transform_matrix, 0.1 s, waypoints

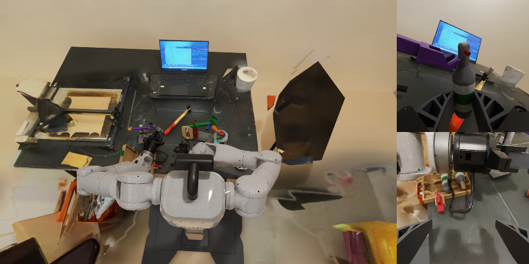R 299 140 97, 17 72 -67, 97 -23 0, 85. L 469 246 102, 97 -25 -5, -21 -89 40, 26. Camera -198 -22 1261, 50 2 -86, 5 -100 1
right matrix: 0.157 0.973 0.171 0.299 0.649 -0.232 0.725 0.140 0.745 -0.003 -0.668 0.097; gripper: 0.085
left matrix: 0.145 -0.214 0.966 0.469 0.371 -0.893 -0.254 0.246 0.917 0.395 -0.051 0.102; gripper: 0.026

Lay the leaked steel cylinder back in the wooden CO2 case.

right matrix: 0.157 0.972 0.172 0.299 0.649 -0.233 0.724 0.140 0.744 -0.003 -0.668 0.097; gripper: 0.086
left matrix: 0.236 -0.279 0.931 0.462 0.303 -0.889 -0.344 0.233 0.923 0.363 -0.125 0.110; gripper: 0.000
